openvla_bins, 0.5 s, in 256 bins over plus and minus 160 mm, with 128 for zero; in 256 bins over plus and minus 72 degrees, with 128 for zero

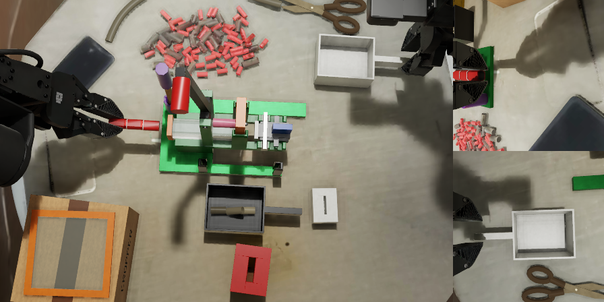R 302 -159 979, -6 19 98, 8 -98 20, 30. L -182 -45 951, 53 20 83, 5 -98 20, 16. Camera 1005, 0 -21 -98

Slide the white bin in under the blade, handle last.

129 128 130 128 128 128 71 129 128 128 128 127 127 33
